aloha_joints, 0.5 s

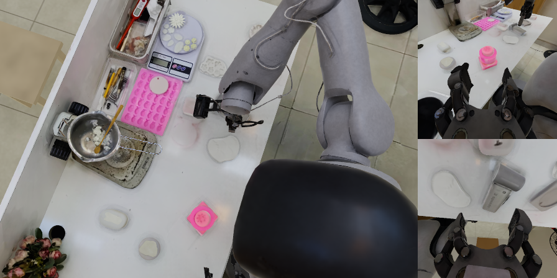R joints -138 36 105 -126 35 35 27, 248 -290 71, -1 0 -100, 17 -99 0, 102. L joints 152 -37 -82 -126 81 -1 28, 148 146 133, 65 -71 -27, -74 -67 0, 68. Camera 228 9 1235, 6 -17 -98, -94 -33 0
[2.655, -0.638, -1.424, -2.196, 1.420, -0.013, 0.496, 0.56, -2.407, 0.622, 1.828, -2.203, 0.602, 0.614, 0.465, 0.84]

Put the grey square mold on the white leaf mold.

[2.655, -0.638, -1.424, -2.196, 1.420, -0.013, 0.496, 0.57, -1.983, 0.308, 1.423, -1.934, 0.572, 0.527, 0.636, 0.84]
